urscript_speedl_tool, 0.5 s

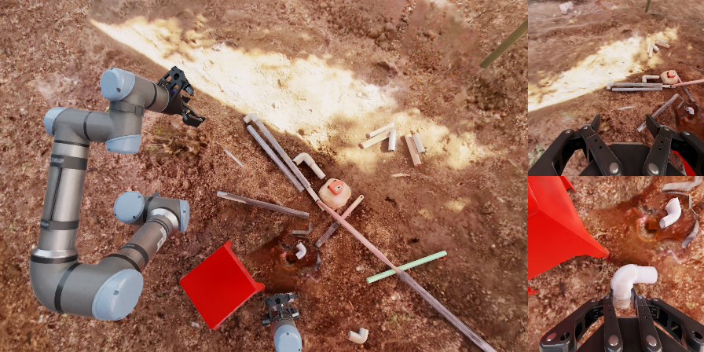R 55 1243 -131, -4 99 17, 98 0 21, 35. L -219 863 503, 40 87 29, 59 -1 -80, 88. Camera 1320, 0 95 31, 100 0 0

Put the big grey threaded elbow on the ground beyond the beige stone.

speedl(in_tool([0.091, 0.199, -0.096, -0.04, -0.02, 0.07]), a=5) # right
rq_move(255) # right
speedl(in_tool([0.000, 0.000, 0.000, 0.00, 0.00, 0.00]), a=5) # left
rq_move(0) # left
